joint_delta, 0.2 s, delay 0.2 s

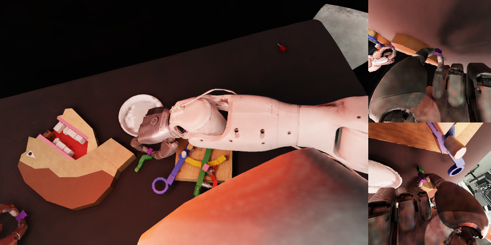R joints 63 -20 5 78 -120 14 1, 415 69 45, -13 21 -97, -83 -55 -1, 6, tips -46 -86 191, -46 -102 194, -28 -77 96, -8 -81 89, 9 -88 81. L joints 108 -82 -65 89 -66 -36 11, 380 426 40, 30 -40 -87, 87 49 8, 12, tips -49 82 191, -48 104 192, -29 79 95, -10 81 92, 9 87 82. Camera 186 62 801, 34 -14 -93, -37 -93 0

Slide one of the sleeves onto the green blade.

R495500498495498490504518t495508504i498496502m500500500 L500500500500500500500488t500500500i500500500m500500500
